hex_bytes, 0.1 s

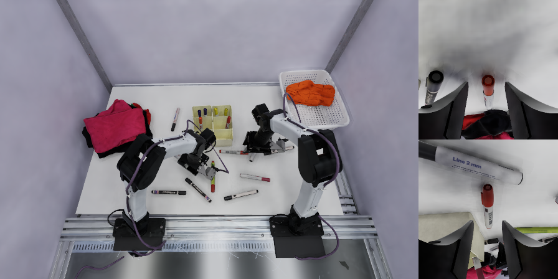R 149 911 488, -17 99 1, -9 0 -100, 36. L -122 953 447, -15 99 9, -55 -1 -83, 48. Camera 970, -1 86 51, 100 2 0

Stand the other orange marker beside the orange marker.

8008008008008008009117FF8018058008008007B2
